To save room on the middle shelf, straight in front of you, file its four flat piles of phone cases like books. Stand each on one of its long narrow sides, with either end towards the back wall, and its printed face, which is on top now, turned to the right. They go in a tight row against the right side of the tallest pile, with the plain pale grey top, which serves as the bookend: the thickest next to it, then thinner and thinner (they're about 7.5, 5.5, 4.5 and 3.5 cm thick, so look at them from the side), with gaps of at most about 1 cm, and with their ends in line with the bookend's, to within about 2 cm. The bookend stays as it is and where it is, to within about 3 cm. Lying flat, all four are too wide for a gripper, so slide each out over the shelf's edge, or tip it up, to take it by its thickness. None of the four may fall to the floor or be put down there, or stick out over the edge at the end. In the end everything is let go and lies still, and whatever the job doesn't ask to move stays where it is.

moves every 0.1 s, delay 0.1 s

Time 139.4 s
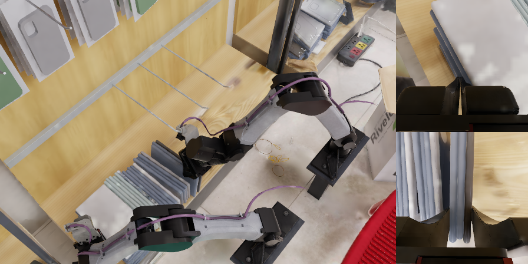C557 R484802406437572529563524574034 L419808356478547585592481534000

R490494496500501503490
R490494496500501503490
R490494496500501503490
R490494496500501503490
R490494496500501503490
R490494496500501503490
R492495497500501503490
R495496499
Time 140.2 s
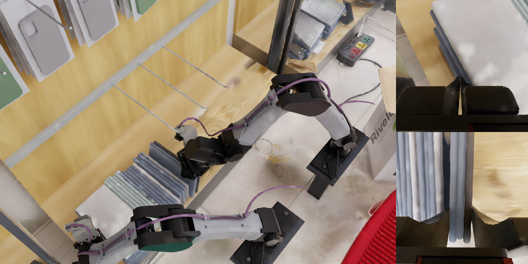C557 R482801405436572529562525574034 L419808356478547585592481534000

R498498501
R498498501
R498498501
R498499501
R498498501
R498499501
R498499501
R498499501
R498499501
R498499501
R498499501
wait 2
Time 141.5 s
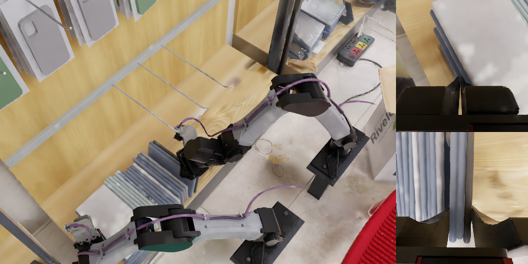C557 R482801405436571530562526574034 L419808356478547585592481534000

hold
R499501500
R500504500500500501490
R500505500499500502490
R502507500
R505510500499499500490
R507511499498499500490
R508511498
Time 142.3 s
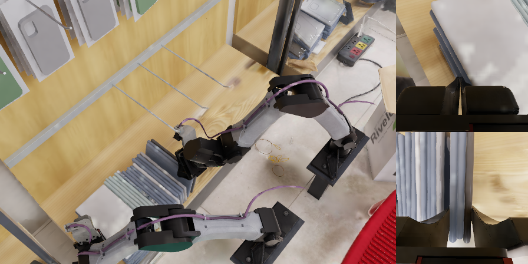C557 R480801405433568531562528573034 L419808355478547585592481534000

R508509498497499498490
R509508498497498498514
R510507499497498498508
R510507499497498498507
R515509501498498495500
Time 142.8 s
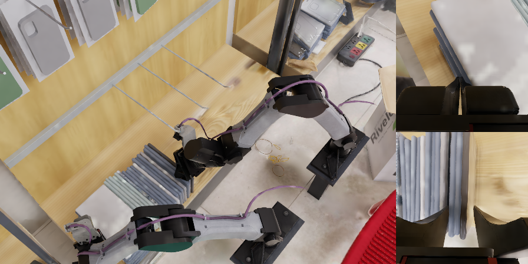C557 R478800405431565530561531573043 L419808355478547585592481534000

R524506495499498495500 L497497495
R533501489499499495500 L494495490
R542496482499498495500 L493485488
R544490478500499496500 L494481488
R543489481501500499500 L497477489
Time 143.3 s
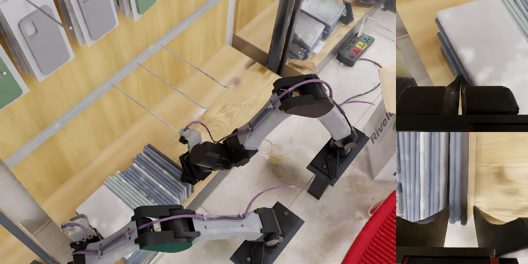C557 R484799400431567528560531573043 L418803354479548585592479534000

R540492485503501500500 L497473491499501504500
R532497494503502500500 L495474493499501505500
R526499499503502500500 L493470493498501507500
R523500502503502500500 L491466493498501507500
R522500501503501500500 L491463492498500508500
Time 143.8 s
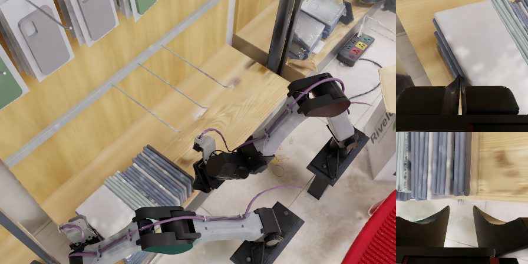C557 R493796393429564530559531574043 L421800353482548586591475533000

R521500501503500500500 L490464492498500509500
R518501504503500498500 L492467492498500508500
R516502506502500497500 L493471493498500507500
R514503506502500497500 L493473494498500507500
R515503506501500497500 L493472494498500507500
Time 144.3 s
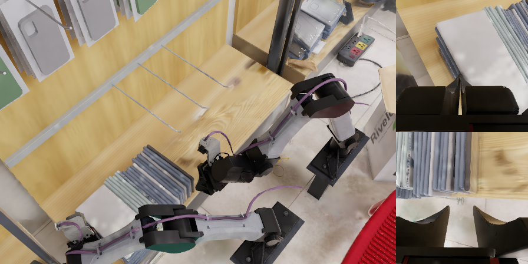C557 R495795391427561532559531574043 L420794353481548586591476533000

R515504505501500497500 L493470494498500507500
R515504505501499497500 L493473494498500507500
R515504505501499496500 L492476493498500507500
R515504505501499496500 L493479493498500506500
R515504505501499496500 L493480494498500506500
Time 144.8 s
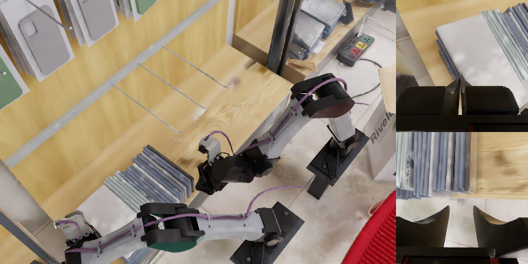C557 R495795391427561532559532574043 L420791353481548586591476533000

R515504505501499496500 L493481494498500506500
R515504505501499496500 L493482494498500506500
R514504505501499496500 L493482494498500506500
R511503503 L493482494498500506500
R507503502 L494483494498500506500
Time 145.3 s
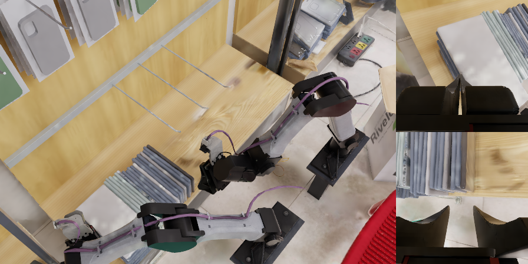C557 R497795392428562532560530574043 L420791352481548586591476533000

R507503502 L494483494498500506500
R507503501 L494483494498500506500
R506503501 L494483494498500506500
R506503501 L494483494498500506500
R506503501 L494484495499500505500
R506503501 L496488497499500504500
R506503501 L498494499
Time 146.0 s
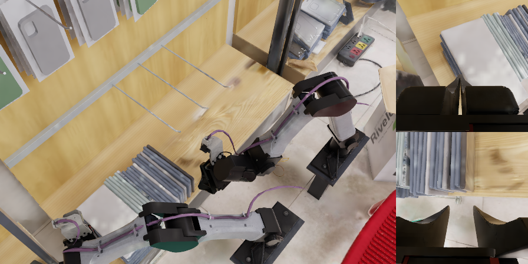C557 R497795392429562533560530574043 L419787351479548585592480533000

R505502501
R503502500
R502501500
hold
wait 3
R505501512498500501540 L506499506499499499522
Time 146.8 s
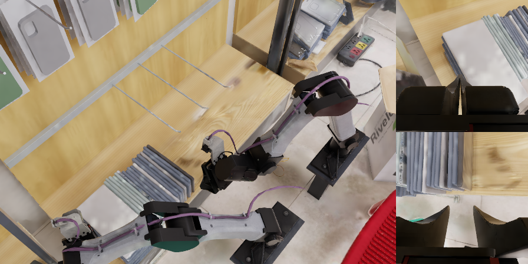C557 R499795393429563532560529575043 L418786351479548585592482533000

R509501524496500501540 L512497511497498498522
R515500534495500502527 L519496521495496495515
R516499539495500502506 L524496529494495492500
R515500530496499501500 L523500530495495489500
R515501524497497501500 L518505535495494487500
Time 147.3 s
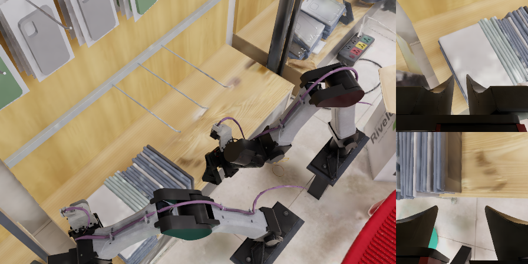C557 R505795405427562530560537571087 L423781357474552581592487537022

R515500521496497502500 L512510537493492487500
R517500523497497502500 L512511542492492485500
R516500520497498502500 L509511545492491485500
R515500517498497502500 L503511543492490487500
R514500515498497502500 L501513540492489487500
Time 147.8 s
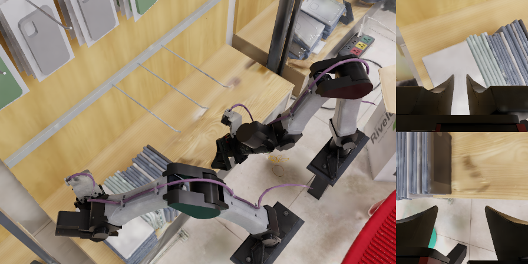C557 R511794413425560526558543569087 L424781372474560576589485542022

R512500512499497502500 L500516539492489488500
R510501510 L497516539492488489500
R509501508500498501500 L494516539491488491500
R505500506 L491518539491487492500
R502500504 L487523539491487493500
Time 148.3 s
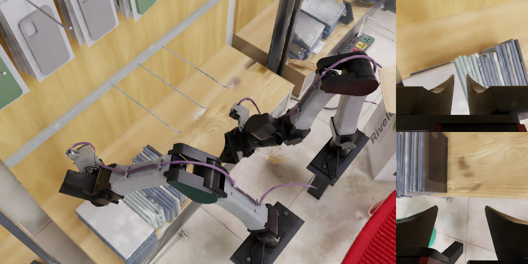C557 R516793417423559524556546569087 L424782390474569568584482551022

R499500503 L490529531492488492500
R499500503 L492543524492489492500
R499500503 L490550520493490493500
R499500503 L490553517495492494500
R499501503 L493551515496494495500
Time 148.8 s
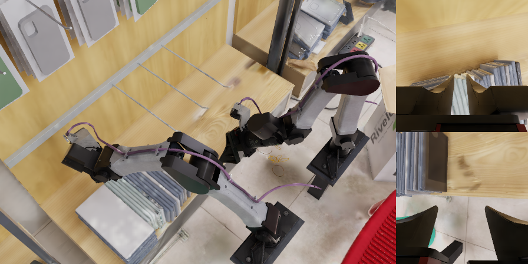C557 R517793417422559523555546570087 L420787402470574561579483559022

R499501503 L496543511497496495500
R499502503 L498535508497497496500
R500502503 L499530506498497497500
R500502503 L502526502498497498500
R500502502 L508526499498498497500
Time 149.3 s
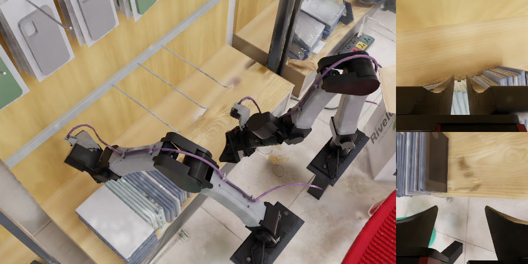C557 R517793417422558523555546570087 L418794405469574559577483562022

R500502502 L512528497497498495500
R500502502 L515527495497498494500
R500502502 L513522495497498496500
R500502502 L513519494497498496500
R500502502 L512515493498498497500
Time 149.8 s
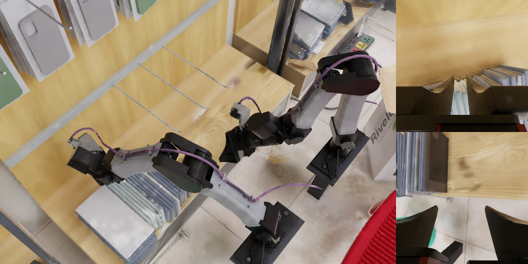C557 R516793417422558523555546570087 L420798405470575559577482562022

R500502501 L509509493498498498500
R500502500 L508506495
R500502500 L506505496
R500502500 L505506497
R500502500 L504507497
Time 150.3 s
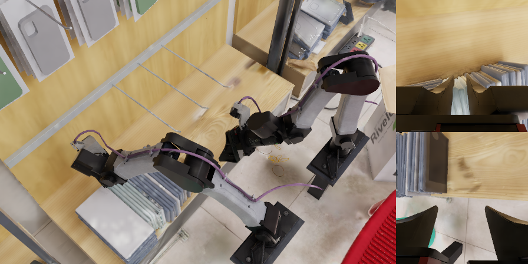C557 R516793418422558524555546570087 L423800404471576558576481562022

R500502500 L503507497
R500502500 L503507497
R500502500 L503507497
R500502500 L503507497
R500502500 L503507497
R500502500 L503507497
L503507497
L503507498
L503506498
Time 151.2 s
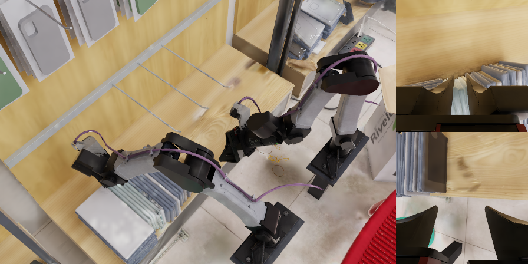C557 R517793418422558523555545570087 L423800403471576558576482562022

L502505499
L502504500
L502504500
L502504500
L502504500
L502504500
L502504500
L502504500
L502504499
L502504499
L501503500
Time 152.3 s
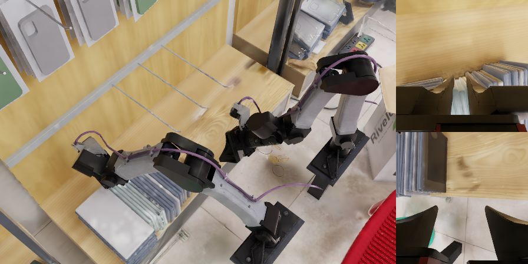C557 R517794418422558523555545570087 L423801403471577557576482563022

L501502501
L501502501
L501502501
L501502500
hold
L501502501
L501502501
L501502501
L501502500
L501502500
L502502500
L503502499
L503502499
L503501499
L496498507
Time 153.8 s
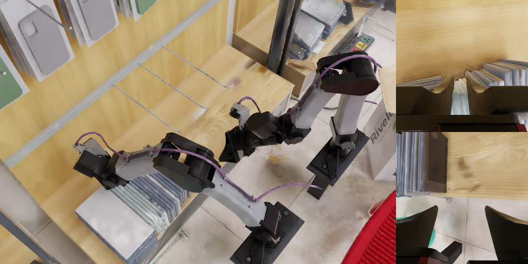C557 R516793418422558523555546570087 L424802402471577556575482563022

L489497514
L493497526501500501512
L497499540501501502512
L503503539501501501507
L509506539
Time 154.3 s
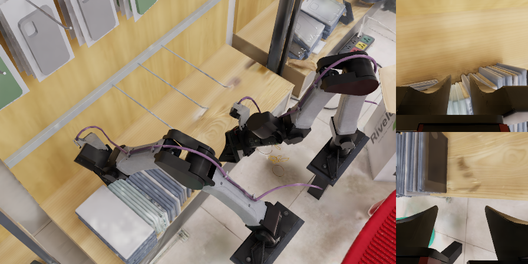C557 R516793418422558523555546570087 L425800408471578556575482564033

L512508535
L515511529
L524514530500500497500
L523510530
L520507526
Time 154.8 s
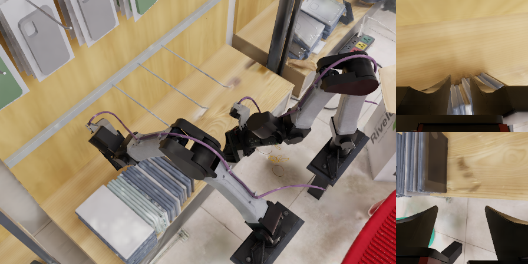C557 R516793418422558523555546570087 L431803421470577556576483563034

L518504522
L514500518
L509496513
L507493508
L505489505502500502500
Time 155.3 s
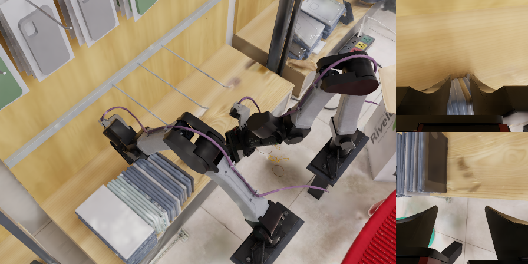C557 R516793418422558523555546570087 L439807427472579555575482564034

L506489502
L507490502
L506492502
L506493502
L507494501
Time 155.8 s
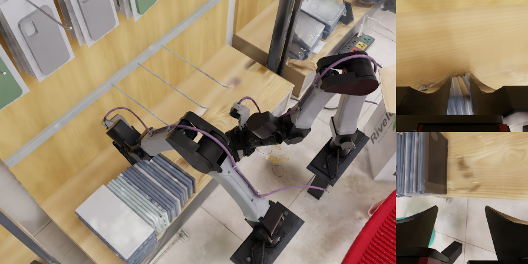C557 R516793418422558523555546570087 L441806426471578555574482564034

L505494502
L505495502
L504495502
L504496502
L503496503
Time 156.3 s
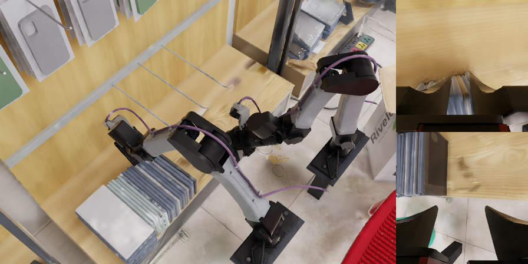C557 R516793418422558523555546570087 L443805425470578556574482564034

L502496503
L502496503
L502496503
L502496504
L502496504
L502497504
L502496504
L502496504
L502496504
L502496504
L502496504
L497486505
L493477505
L491463497501500502517
L488451491502500505517
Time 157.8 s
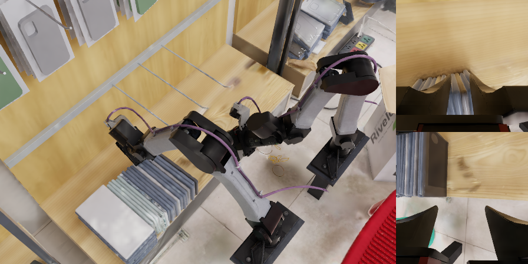C557 R516793418422558523555546570087 L445804424473580554574481564037

L493450482503499507509
L499458473503499508500
L509474464501499505500
L506489475
L507494475
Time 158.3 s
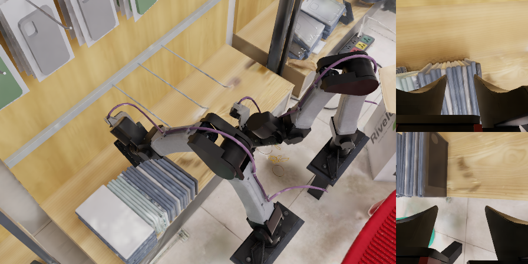C557 R516793418422558523555546570087 L448788416468578554574484566050

L510494472501500503500
L514492464501499504500
L506490475501500504500
L506491475501500504500
L510495471501500504500
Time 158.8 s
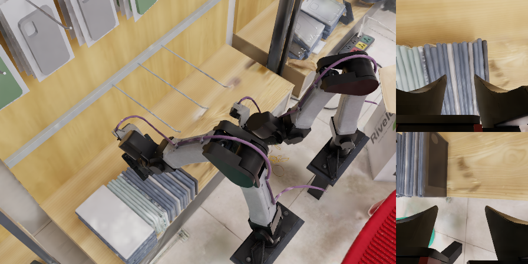C557 R516793418422558523555546570087 L454787404465578553572486568050

L514497463501500504500
L507496474501500504500
L507495475501501504500
L510497472501501504500
L514497464501500505500
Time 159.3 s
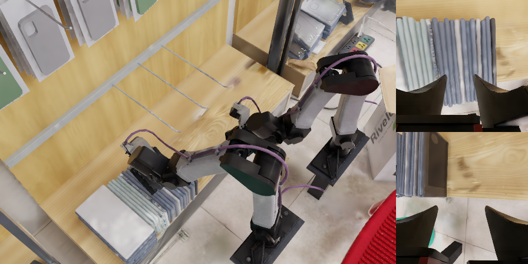C557 R516793418422558523555546570087 L461786391462577551571489570050

L507496475501501505500
L509497477501502504500
L513500474501502504500
L518501467500501504500
L511500477500501503500
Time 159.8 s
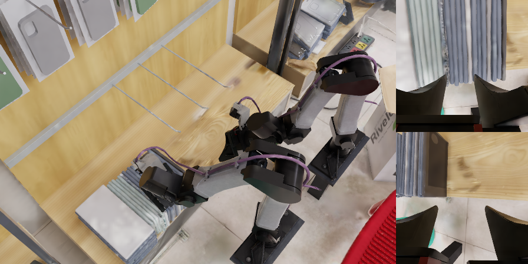C557 R516793418422558523555546570087 L469787376457576549568492573050

L511505479501502503500
L516513476501502502500
L517515476
L508519485501503503500
L501523492501503504500
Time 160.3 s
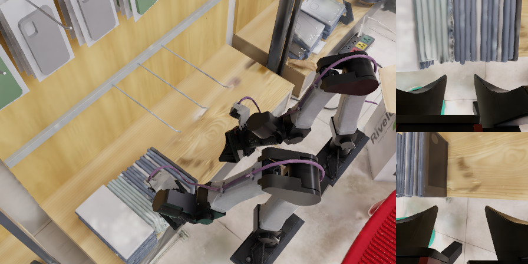C557 R516793418422558523555546570087 L475791367455576547567494574050

L501530496501503501500
L505536498501502497500
L500532502501502497500
L497527505501502497500
L496521506501501497500
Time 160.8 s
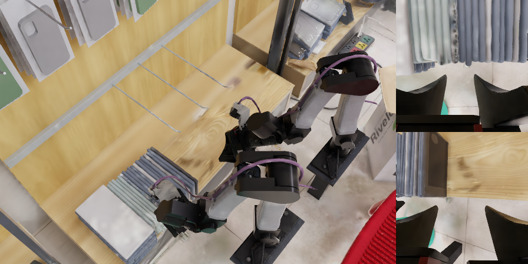C557 R516793418422558523555546570087 L474801366452573548568497573050

L495514507501501497500
L493509508
L490506507
L486503506
L482501505
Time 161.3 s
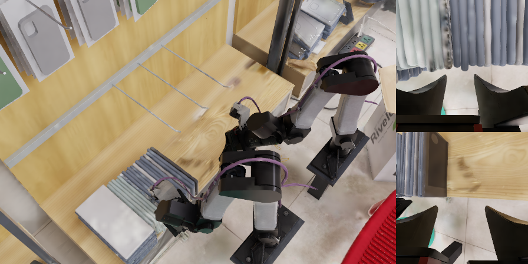C557 R516793418422558523555546570087 L475806368455575549569494572050

L481500504
L481500505
L482500505
L483500504
L485500502
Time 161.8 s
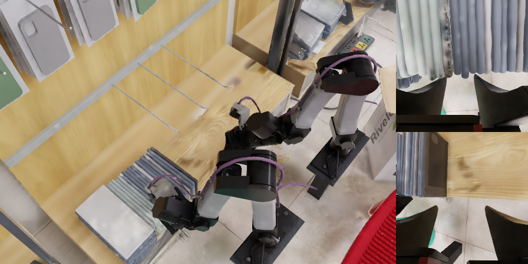C557 R516793418422558523555546570087 L473806370455575549569494572050

L487500502
L487500502
L487500501
L487500501
L487500501
L487500501
L487500501
L487500501
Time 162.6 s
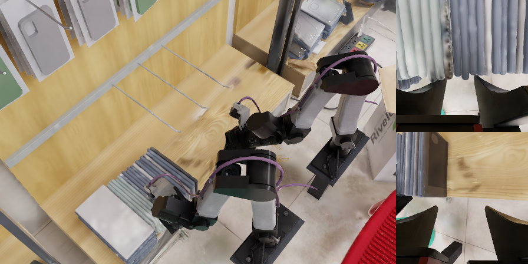C557 R516793418422558523555546570087 L472806370455575549569494572050

L490500501
L494500500
L497500500
L497500500
L497500500
L497500500
L497500500
L498500500
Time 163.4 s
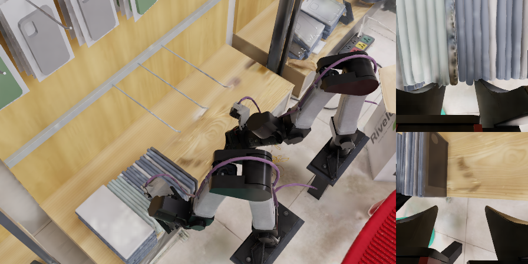C557 R516793418422558523555546570087 L470806371455574549569495572050

L498499500
L498499500
L498499500
L498499500
L496499501
L495499502
L494499504
L494498505
L495498504
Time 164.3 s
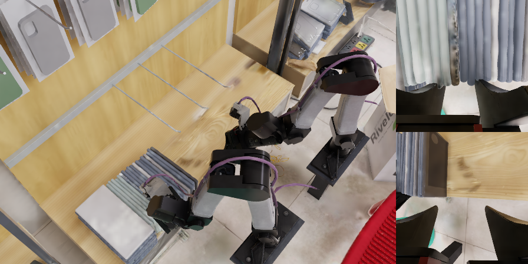C557 R516793418422558523555546570087 L469806371455575549569495573050

L497499503
L505499496
L512499491
L523499492501500500486
L534499495501501500486
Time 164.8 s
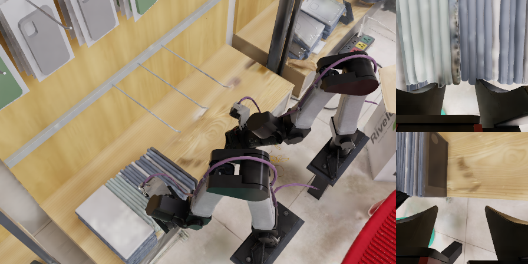C557 R516793418422558523555546570087 L469806370454575548568495573047

L539499509501502500492
L539499521
L531500519
L531502518500498497500
L530502519499496498500
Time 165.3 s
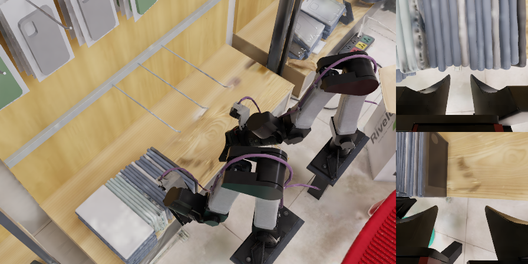C557 R516793418422558523555546570087 L480805376454573551571495570037

L527502516499497498500
L522503512499495498500
L518503511499494498500
L516503507499495498500
L509504504499495498500
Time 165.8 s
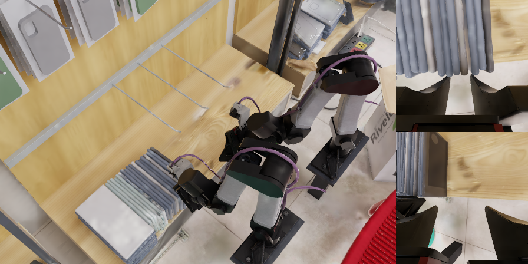C557 R516793418422558523555546570087 L487805386455573552572495569037

L503504502499496498500
L503504501498497498500
L498503502498498499500
L494501503
L494502503
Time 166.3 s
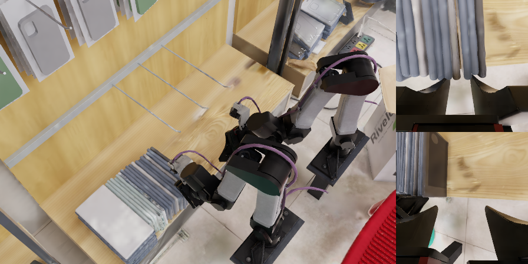C557 R516793418422558523555546570087 L487805389454573551570494571037

L495502503
L494501504
L495500503
L496500502
L497501502
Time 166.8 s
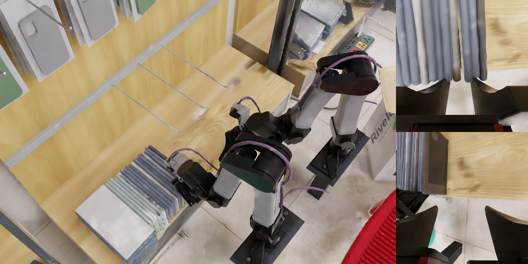C557 R516793418422558523555546570087 L484805391454573550569495572037

L498501501
hold
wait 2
L505500494
L512500489
L516496479
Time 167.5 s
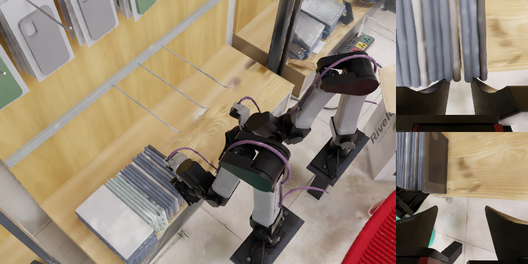C557 R516793418422558523555546570087 L484806391454574550569495572037

L520493470
L513485462499500500540
L506479461500502500540
L498472464501504501532
L493469470502507503512
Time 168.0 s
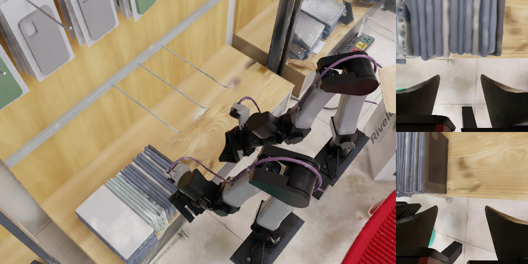C557 R516793418422558523555546570087 L487800377454577544564494577078

L486468481503508505506
L484469489503508507500
L491480496503508506500
L496488500503507505500
L499494502502505503500
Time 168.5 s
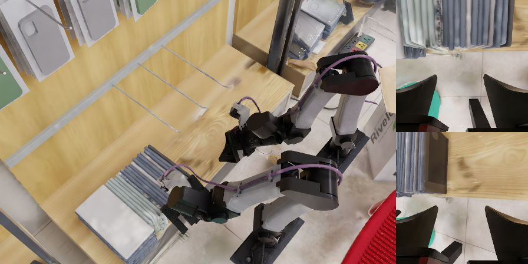C557 R516793418422558523555546570087 L483792368454576546566494575087

L500495503502504502500
L500495502502503502500
L500495502502503502500
L501496502502502502500
L501496502502502502500
